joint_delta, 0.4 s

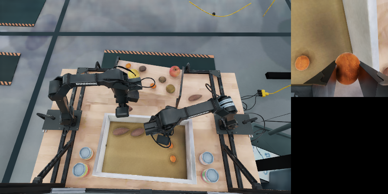R joints 14 118 103 -84 12 30, -49 -103 129, 24 -10 -97, 93 -26 25, 22. L joints 12 102 94 -80 11 5, 29 127 173, -19 -5 -98, 98 10 -19, 38. Camera -321 7 1013, 45 1 -89, 2 -100 0

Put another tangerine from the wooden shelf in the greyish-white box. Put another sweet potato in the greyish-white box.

R618466345572507577493 L336563457664496348493
